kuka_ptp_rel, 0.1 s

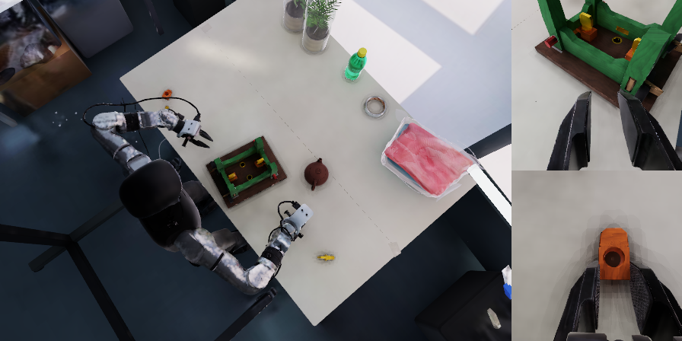R joints -38 -75 55 3 92 28 -12, 323 -247 12, 60 8 -79, 12 -99 0, 24. L joints 24 85 1 -24 -55 1 -37, 219 148 101, 43 -76 -49, -87 -50 0, 23. Camera 107 -282 1257, 15 21 -97, 79 -61 -1

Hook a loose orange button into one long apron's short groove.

R: PTP_REL {A1 -0.09, A2 0.10, A3 -0.01, A4 0.41, A5 -0.12, A6 -0.05, A7 0.18}
R: GRIP(0.0)
L: GRIP(23.2)
